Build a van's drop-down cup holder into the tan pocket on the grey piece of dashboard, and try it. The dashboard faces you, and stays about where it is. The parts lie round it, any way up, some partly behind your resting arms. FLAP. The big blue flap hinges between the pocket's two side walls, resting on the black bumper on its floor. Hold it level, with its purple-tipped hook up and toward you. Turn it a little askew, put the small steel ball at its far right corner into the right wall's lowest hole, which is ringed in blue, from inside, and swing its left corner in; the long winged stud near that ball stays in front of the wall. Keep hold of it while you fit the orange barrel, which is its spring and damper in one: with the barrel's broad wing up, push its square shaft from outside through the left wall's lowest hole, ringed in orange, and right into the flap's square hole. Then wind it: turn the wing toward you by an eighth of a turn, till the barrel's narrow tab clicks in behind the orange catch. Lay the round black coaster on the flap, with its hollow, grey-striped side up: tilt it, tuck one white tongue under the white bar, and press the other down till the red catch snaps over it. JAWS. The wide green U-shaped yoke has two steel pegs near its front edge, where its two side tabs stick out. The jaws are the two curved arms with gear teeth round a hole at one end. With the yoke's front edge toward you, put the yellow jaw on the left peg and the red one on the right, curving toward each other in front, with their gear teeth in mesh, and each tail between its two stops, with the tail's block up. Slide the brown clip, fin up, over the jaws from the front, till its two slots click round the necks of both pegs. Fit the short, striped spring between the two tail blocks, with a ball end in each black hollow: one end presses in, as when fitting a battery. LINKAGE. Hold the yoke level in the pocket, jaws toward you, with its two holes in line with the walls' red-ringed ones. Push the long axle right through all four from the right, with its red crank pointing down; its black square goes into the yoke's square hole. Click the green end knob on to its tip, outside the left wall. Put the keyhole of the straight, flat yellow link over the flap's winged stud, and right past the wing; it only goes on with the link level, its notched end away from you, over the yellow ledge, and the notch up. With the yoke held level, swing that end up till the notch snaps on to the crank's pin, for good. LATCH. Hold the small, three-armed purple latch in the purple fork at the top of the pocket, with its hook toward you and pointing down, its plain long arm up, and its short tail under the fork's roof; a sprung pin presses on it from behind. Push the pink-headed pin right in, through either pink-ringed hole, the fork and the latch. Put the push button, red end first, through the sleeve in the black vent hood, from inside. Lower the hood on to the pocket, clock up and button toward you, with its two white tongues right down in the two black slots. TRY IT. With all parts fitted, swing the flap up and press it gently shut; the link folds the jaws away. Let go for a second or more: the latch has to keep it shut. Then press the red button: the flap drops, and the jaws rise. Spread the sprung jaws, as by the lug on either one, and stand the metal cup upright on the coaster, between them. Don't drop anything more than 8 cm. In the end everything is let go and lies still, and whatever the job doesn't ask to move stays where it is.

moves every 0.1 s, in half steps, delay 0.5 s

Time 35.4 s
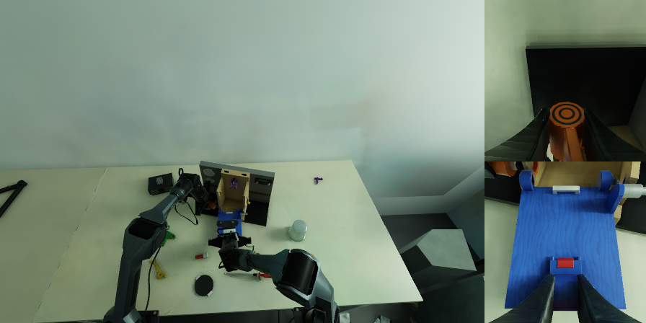C549 R488721340494578563600503505018 L461724377521597509520487597028

hold
hold
R502500500
R504500498
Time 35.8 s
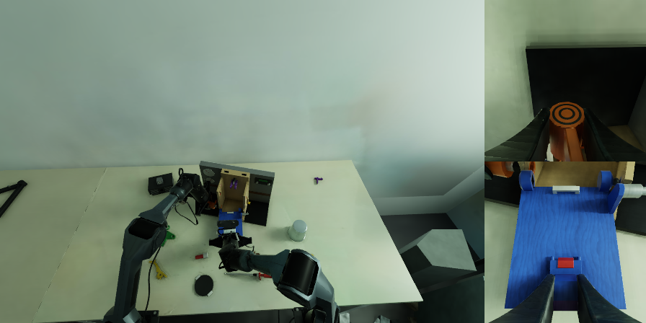C549 R488721340496577563600502505018 L461724377521597509520487597028

R508500497
R514502497
R518504496
R522504498
R514504499500508500490
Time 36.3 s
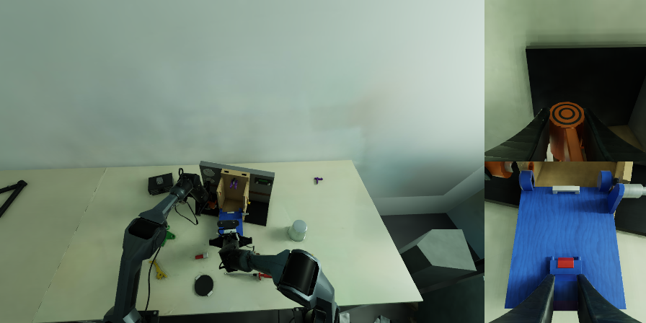C549 R489721340496577563600502504018 L461724377521597509520487597028

R506504501500514498490
R504504504500516498490
R500504504500518496490
R498504504499518494490
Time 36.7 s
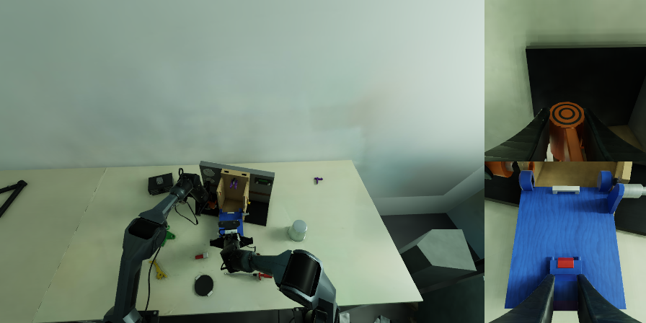C549 R489721340494577563600503506018 L461724377521597509520487597028

R498506504499518494490
R497506506499516494490
R491506509500518496490
R489506511500518500490
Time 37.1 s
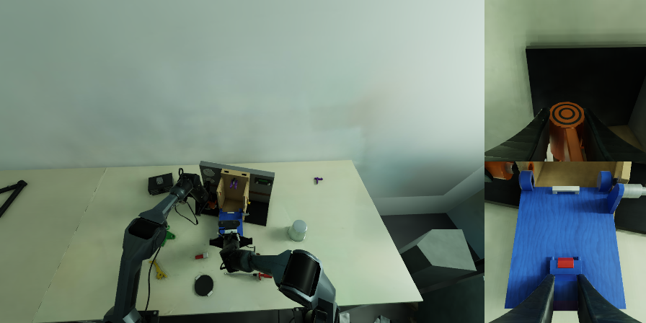C549 R488720340495577563600504503018 L461724377521597509520487597028

R483506512500518502490
R485506508498516500490
R488508505498512496490
R488510505497510494490
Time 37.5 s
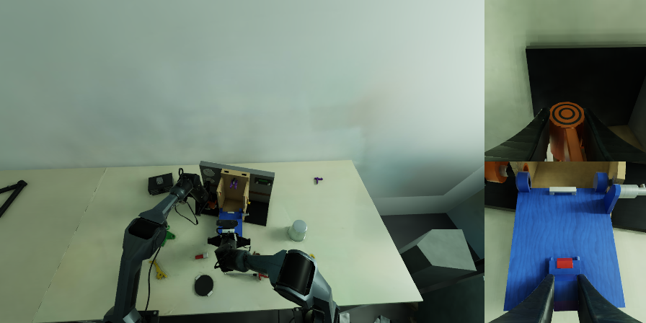C549 R488720340502577563600501496019 L461724377521597509520487597028

R488510505497510492490
R492512503499506492490
R496512500499502492490
R498512498499498494490
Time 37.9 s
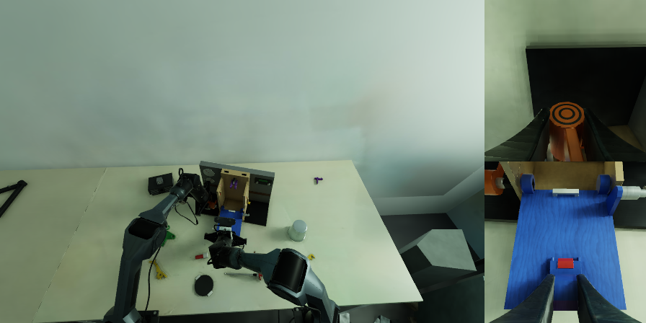C549 R485720343507577563599504484018 L461724377521597509520487597028

R498510498497498494490
R498510498
R498510498
R500510498
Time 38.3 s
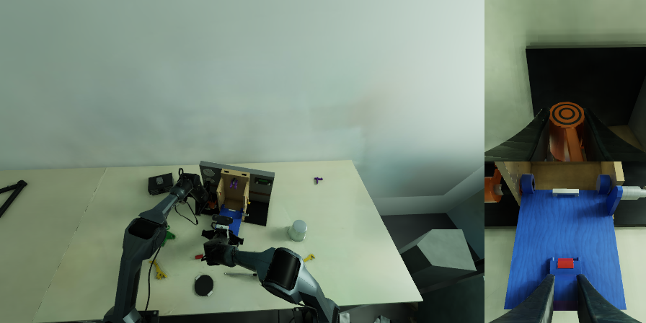C549 R484720344511577562598503479018 L461724377521597509520487597028

R500508498
R498506498
R498506498
R498504498
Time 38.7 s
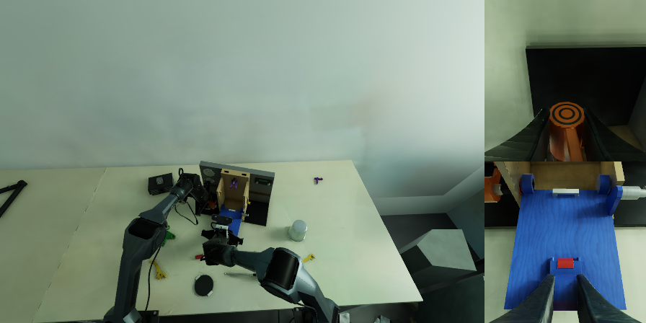C549 R484720344512577562598501479018 L461724377521597509520487597028

R498504498
R498504498
R498504498
R498504498
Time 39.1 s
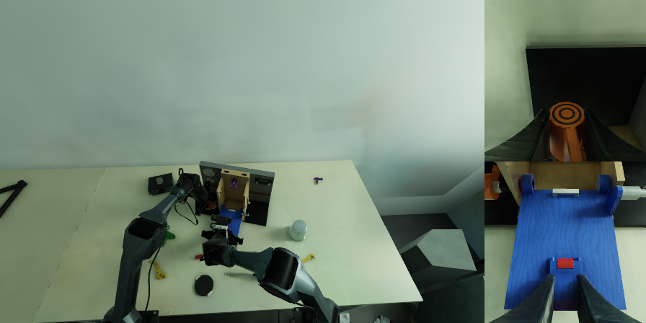C549 R484721344513577562598500480018 L461724377521597509520486597028

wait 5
R498504500504500500490 L500498502
R500506500508500499490 L502498502498498498490
R500506498506500499490
hold
L498506496
L497508494
L497508494
L498506496
L498506496
L500504498
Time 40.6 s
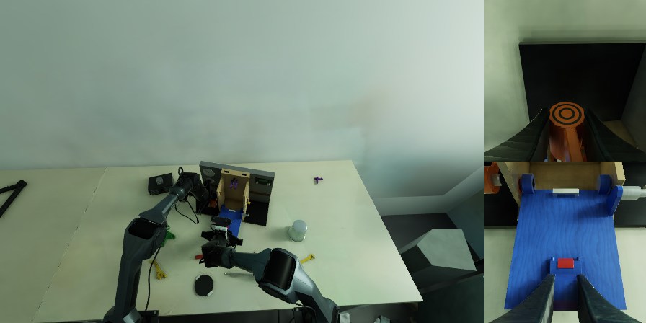C549 R484721344514576564598500479018 L462723378522597511519485597028

hold
hold
hold
hold
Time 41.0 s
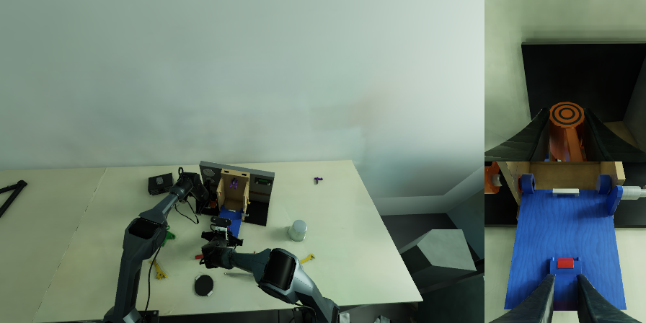C549 R484721344514575564598500480018 L462723378522597509519486597028

hold
L502500500
L506500499
L508500497
L512500497
L514500497
L516500496
L516498496
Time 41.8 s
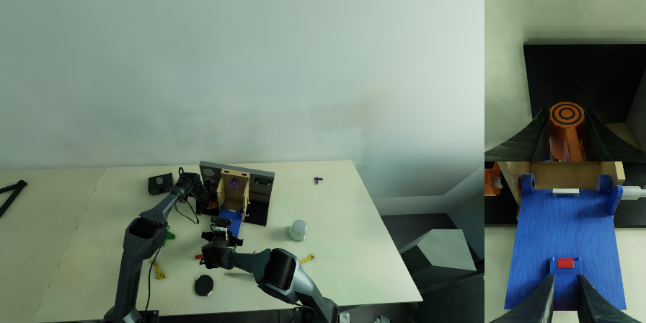C549 R484721344514575565598500480018 L462724377522597509519487597028

L516500498
L516500498
L518498498
L520498496502504498490
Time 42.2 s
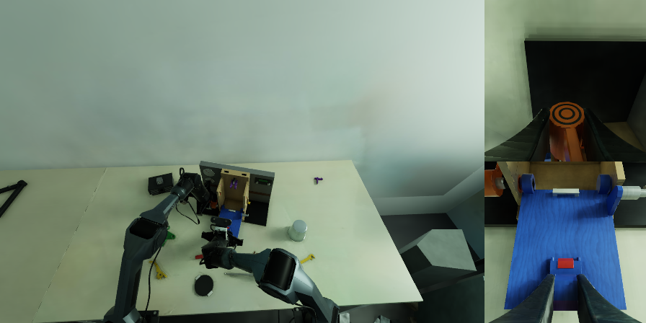C549 R484721344514575565598500480018 L463724377522597509518487598028

L518496498
L520496496
L525496493
L529496493
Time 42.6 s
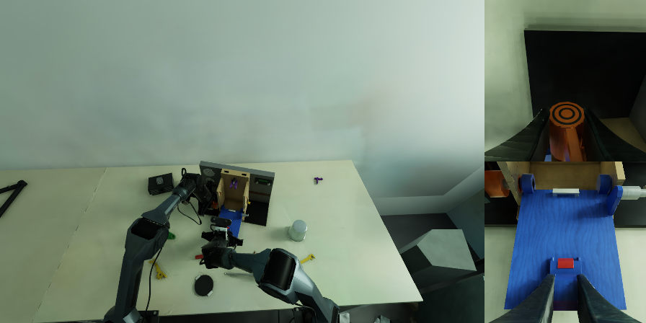C549 R484721344514575565598500480018 L465724376522597508518487598028

L533496493
L539496490
L533496491500504496490
L531496491
L531496491
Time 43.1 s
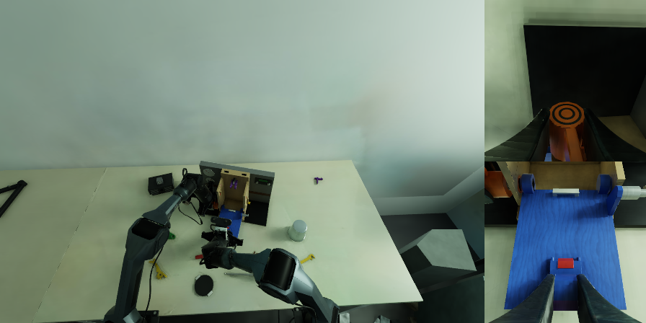C549 R484721344514575565598500480018 L466724376522597508518488598028

L531496491
L531496491
L525496493
L520498496502502498490
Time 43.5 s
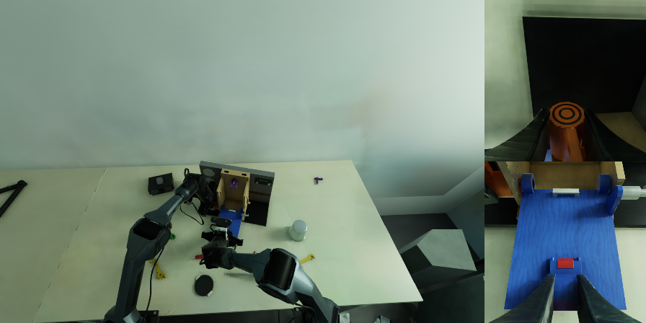C549 R484721344514575565598500480018 L467724376521597508518488598028

L518498496
L514498497
L508498499
L502500502502500500490
hold
L502500502
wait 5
L502500502508500499490
L504500502516500496490
L506500501528502495490
L508500503535502492490
L508500503541502492490
L508500503541502492490
L508498503543502491490
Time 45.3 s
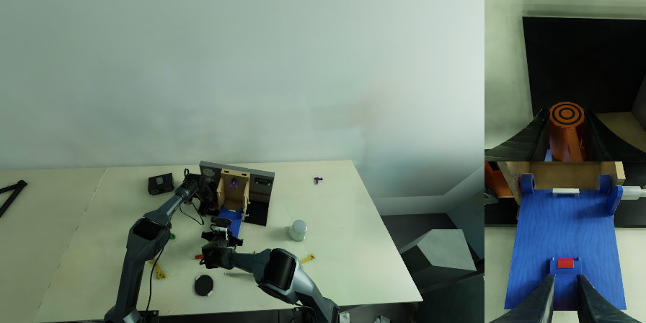C549 R484721344514575565598500480018 L467724376522597510518486597028

L508498503543502491490
L508498503542500498490
L508498503540498502490
L510498503538498500490
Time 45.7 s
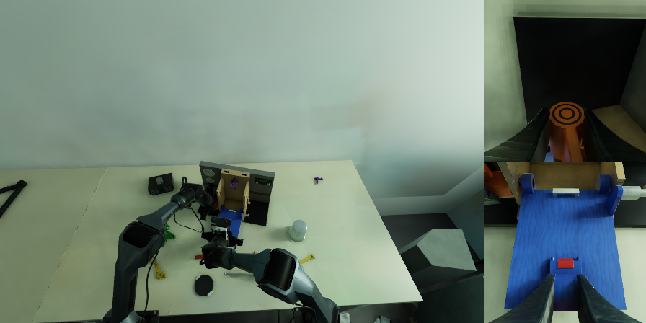C549 R484721344514575565598500480018 L467724376525592529516467593028

L510498503538500498490
L510500503537504492490
L510500503537508490490
L512498503537508488490
